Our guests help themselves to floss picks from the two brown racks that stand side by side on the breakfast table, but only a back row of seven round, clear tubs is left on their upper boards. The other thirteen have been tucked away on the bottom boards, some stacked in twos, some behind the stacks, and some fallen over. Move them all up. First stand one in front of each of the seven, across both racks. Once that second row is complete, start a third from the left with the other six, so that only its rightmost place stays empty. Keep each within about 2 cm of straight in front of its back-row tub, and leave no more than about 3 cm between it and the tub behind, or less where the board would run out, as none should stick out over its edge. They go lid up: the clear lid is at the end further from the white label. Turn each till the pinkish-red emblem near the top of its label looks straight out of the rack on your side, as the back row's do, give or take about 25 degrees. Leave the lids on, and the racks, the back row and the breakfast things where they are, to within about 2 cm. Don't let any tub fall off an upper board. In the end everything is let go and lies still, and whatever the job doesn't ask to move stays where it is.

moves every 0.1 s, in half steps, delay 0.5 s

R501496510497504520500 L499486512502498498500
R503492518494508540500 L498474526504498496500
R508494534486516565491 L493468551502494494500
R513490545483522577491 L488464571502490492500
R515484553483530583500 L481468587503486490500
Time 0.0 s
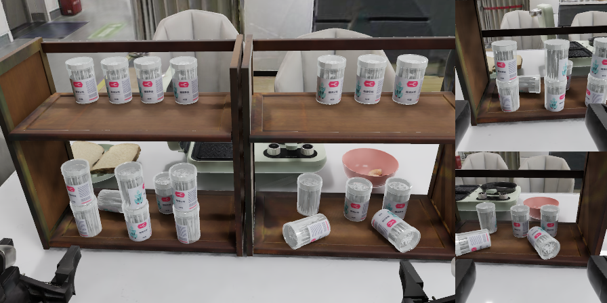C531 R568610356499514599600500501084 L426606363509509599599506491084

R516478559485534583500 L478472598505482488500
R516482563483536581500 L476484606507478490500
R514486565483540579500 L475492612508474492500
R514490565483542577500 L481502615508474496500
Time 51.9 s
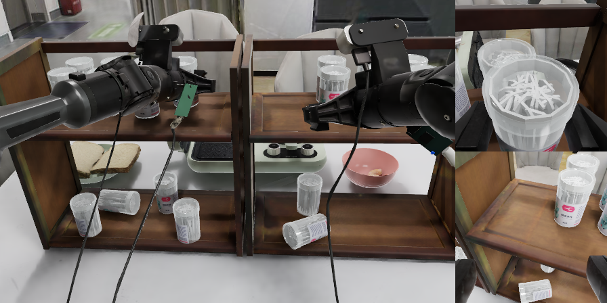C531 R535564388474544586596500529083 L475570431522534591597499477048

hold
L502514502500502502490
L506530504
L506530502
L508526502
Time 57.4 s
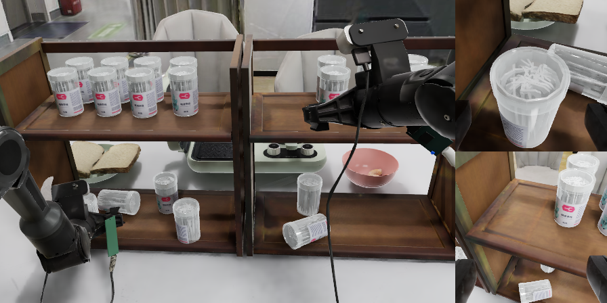C531 R535564388474544586596500529083 L419637419479544587597500523083

L498490502
L498490500
L498488500
L498490500502500500473
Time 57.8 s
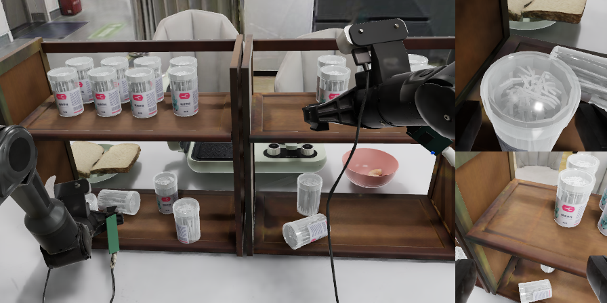C531 R535564388474544586596500529083 L419638422479544587597499523067

L498490500502500500473
L500492500502500500486
L500494500502500500493
L500498500500500500493
L500498500500500500493
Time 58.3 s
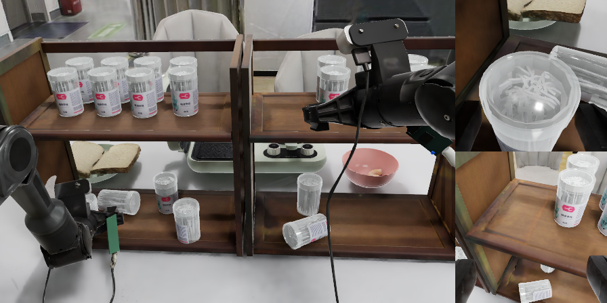C531 R535564388474544586596500529083 L419639422479544587597500523067

hold
hold
L500494496498498500490
L498484494496496500490
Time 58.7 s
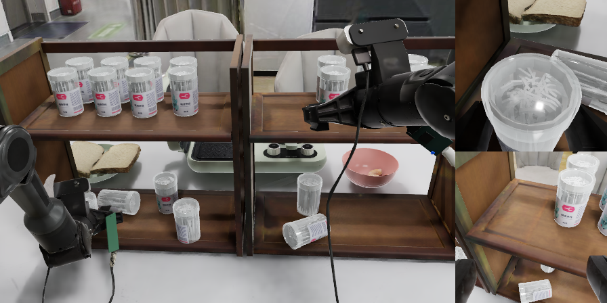C531 R535564388474544586596500529083 L418638422479543588597500523048

L510478491498490502490
L519476489500484502490
L543480487502478500490
L559482484502474500490
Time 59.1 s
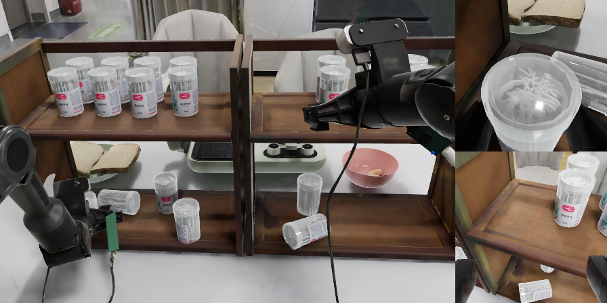C531 R535564388474544586596500529083 L418637422479543588597500523048

L567494486502474500490
L567508488502476500490
L562520494498484500490
L558526501498492500490
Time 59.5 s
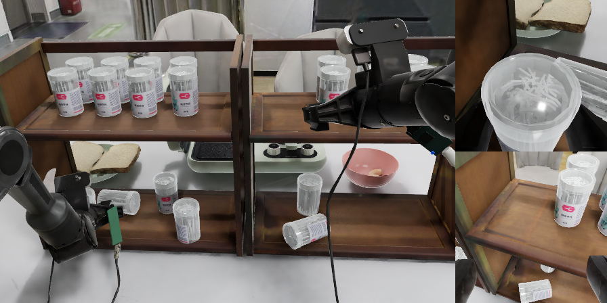C531 R535564388474544586596500529083 L418634421474544586596501528048

L538518502
L522512501
L510508501
L508506502
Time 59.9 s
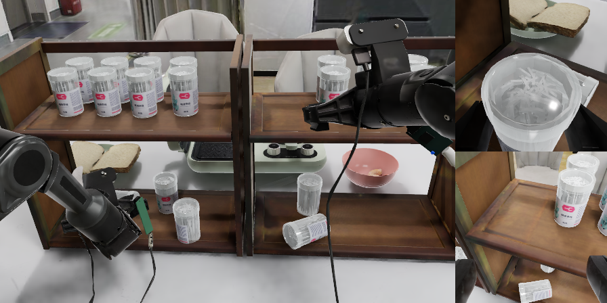C531 R535564388474544586596500529083 L430632419461543582590499543048

L510506501
L510506501
L508504502
L506502502
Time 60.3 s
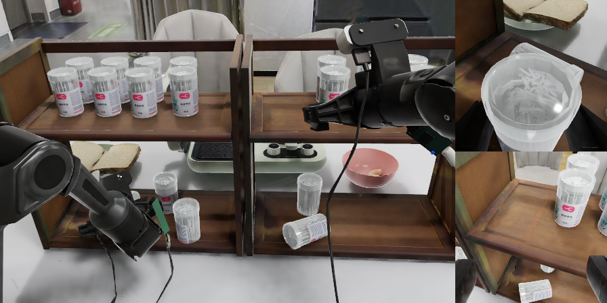C531 R535564388474544586596500529083 L435634419459543580588497547048

L504500502
L504498502
hold
hold
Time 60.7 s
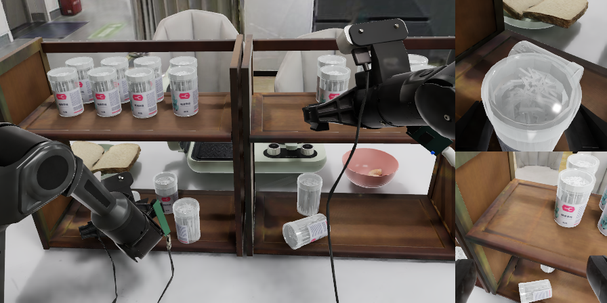C531 R535564388474544586596500529083 L435635419459543580588498547048

hold
hold
L498512502
L496522504
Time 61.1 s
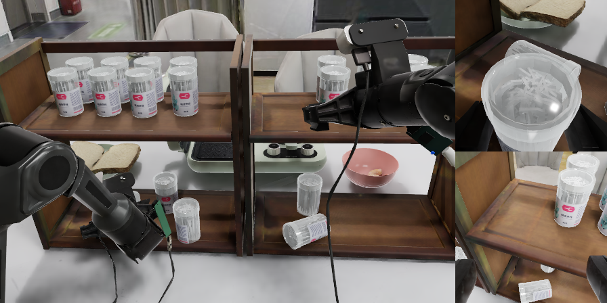C531 R535564388474544586596500529083 L436635419459543580589499546048

L496524504
L496518502
L496508500500498498536
L494502500500496498536
L494500500500496498524
L494502498500496498506
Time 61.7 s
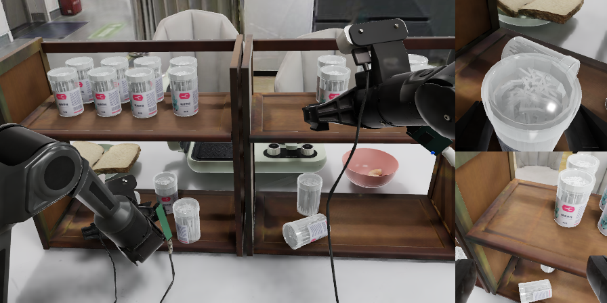C531 R535564388474544586596500529083 L436637420460543581590501544048

L494504496
L494504496
L496502496
L506498504504514498500
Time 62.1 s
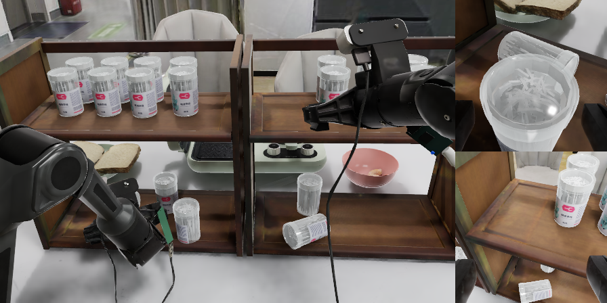C531 R535564388474544586596500529083 L437638420460543581590501544078

L519494511510530497500
L523494509510548499500
L526492504508560500500
L522494499504562500500
L520496495502560500500
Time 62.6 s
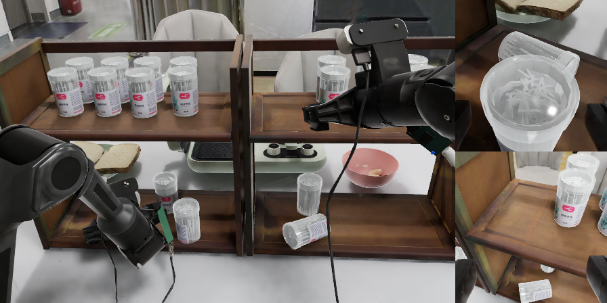C531 R535564388474544586596500529083 L437638420460543581590500544083

L516496493500556500500
L513496491500554500500
L510494491498554500500
L508494492498552500500
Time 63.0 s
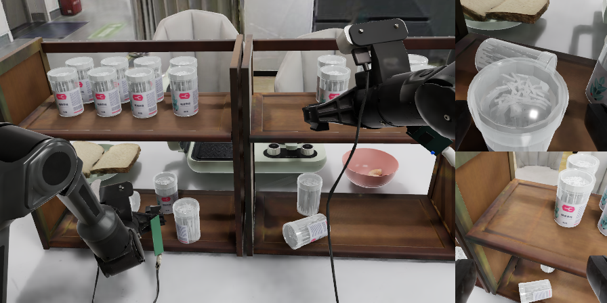C531 R535564388474544586596500529083 L439638421482539590598499520083

L505494490498552500500
L503496490498550500500
L498490498498548500500
L494490502498546500500
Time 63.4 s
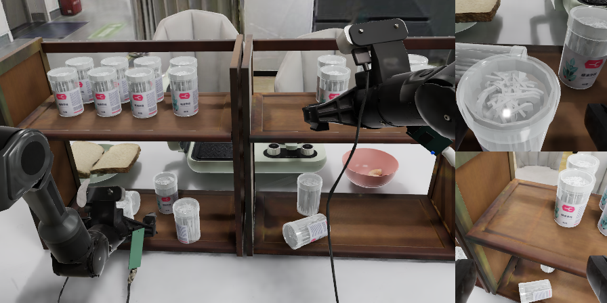C531 R535564388474544586596500529083 L441639421511540591599499488083

L485490511498534502500
L479488515500524502500
L483490515500514500486
L487492513500510498486
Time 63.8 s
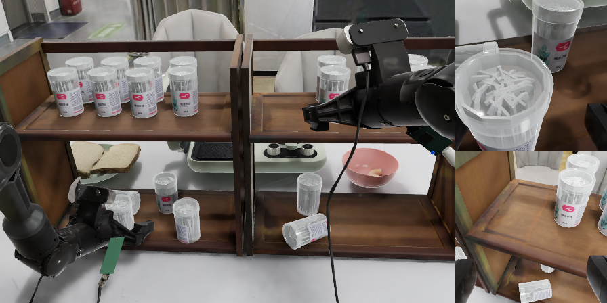C531 R535564388474544586596500529083 L442639419539542582591499458083

L491494511500502498493
L491494511
L489492511502492496500
L489492513502492496500
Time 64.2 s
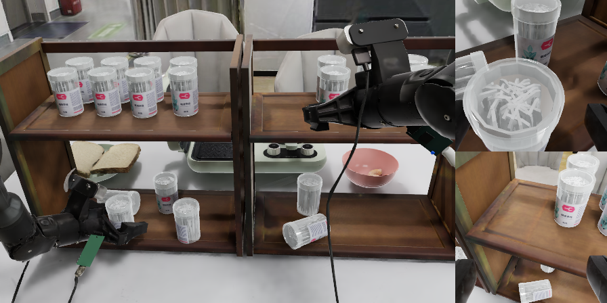C531 R535564388474544586596500529083 L441638419555544571579500439080

L489492513502492496500
L489494511500492496500
L490496509500492498471
L494496506500494498471
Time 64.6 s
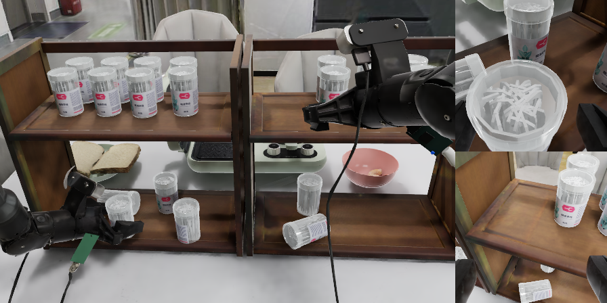C531 R535564388474544586596500529083 L441638419559545567575500434069

L496498504500496500485
L498500500500500500492
L500500500500500500492
L500500500500500502492
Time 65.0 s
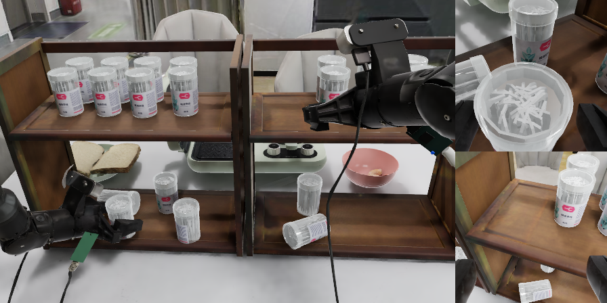C531 R535564388474544586596500529083 L440637420559544568576500435063

hold
hold
L496486496498494498490
L492472492498488494490
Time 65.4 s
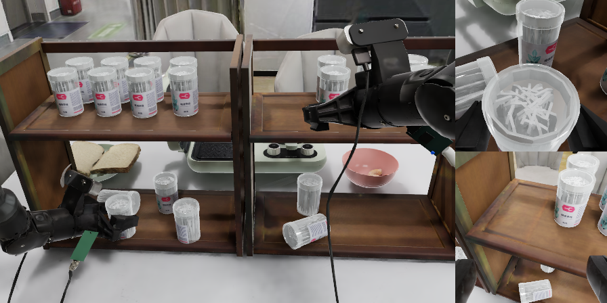C531 R535564388474544586596500529083 L439637421557543570577499437049

L476452467493470488490
L462440442491454485490
L449430419489438491490
L442424407488432497490
L444420405488434505490
L450420409491440511490
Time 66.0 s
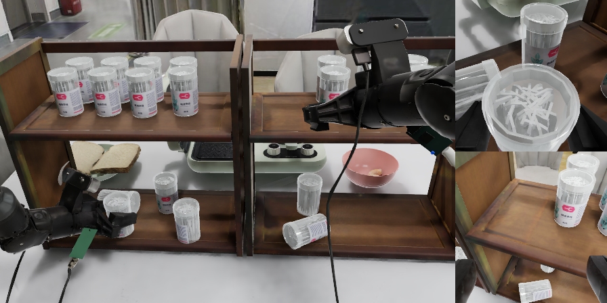C531 R535564388474544586596500529083 L439634420555543572580498440049

L457420420493448512490
L460422432493454512490
L461420450491456511490
L462412464491458513490
